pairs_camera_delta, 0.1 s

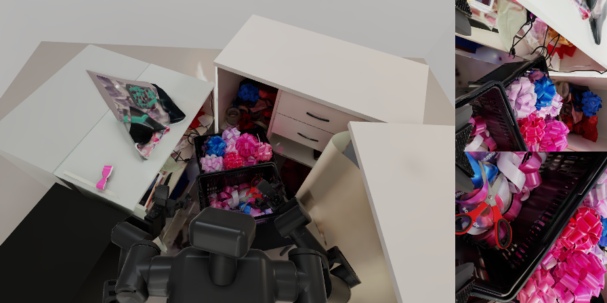R 179 194 1261, -23 -13 96, 70 -71 7, 82. L -223 171 1134, 17 -38 91, 98 20 -10, 82. Camera 1373, 3 -54 -84

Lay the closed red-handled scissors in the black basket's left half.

R: position x=-19 y=-3 z=+19 rotation rx=-1.7 ry=+1.6 rz=-9.5
